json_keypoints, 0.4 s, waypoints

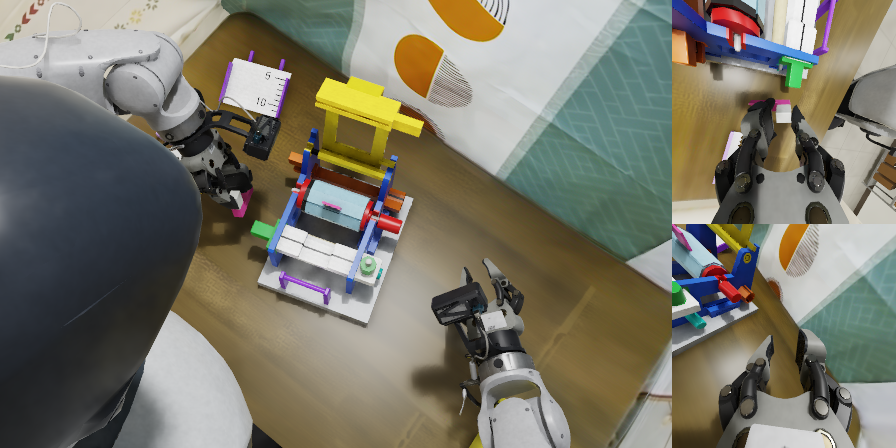R 454 -232 151, 73 64 -23, 66 -59 47, 31. L 350 149 129, -12 -54 -83, -87 -34 35, 20. Camera 113 -203 1105, 28 19 -94, 55 -83 0
{"right": {"points": [366.4, -308.8, 178.7, 437.1, -216.7, 138.9, 471.1, -246.7, 162.8]}, "left": {"points": [364.3, 214.7, 228.7, 332.5, 142.5, 136.1, 367.6, 156.4, 122.0]}}

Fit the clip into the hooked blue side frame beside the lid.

{"right": {"points": [366.3, -308.8, 178.9, 437.1, -216.8, 139.1, 471.0, -246.8, 163.0]}, "left": {"points": [404.5, 235.9, 245.0, 387.0, 139.7, 174.7, 399.5, 148.7, 162.0]}}
